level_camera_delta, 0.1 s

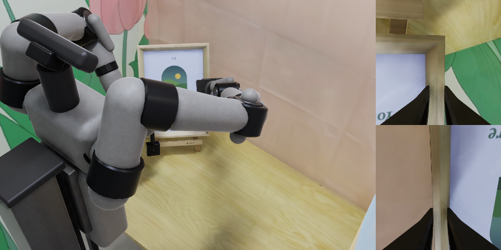R 65 869 1078, -15 56 82, -99 -5 -14, 15. L -145 961 1010, -28 68 67, -95 -11 -28, 16. Camera 1097, 0 69 72, 100 0 0

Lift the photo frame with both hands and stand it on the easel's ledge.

R498501504501499500485 L500505505500501500484
